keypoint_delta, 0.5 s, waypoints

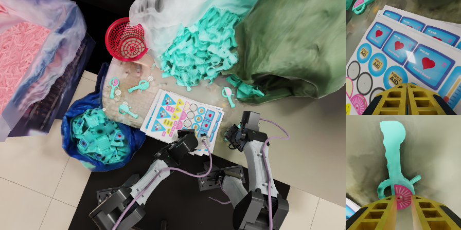R 267 895 -26, 0 100 -2, 68 -1 -73, 17. L 95 884 -2, 50 74 45, 24 38 -89, 0. Camera 918, 0 100 9, 100 0 0

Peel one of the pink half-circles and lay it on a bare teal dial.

R500503500491501509509500489 L495508498493509495493510495
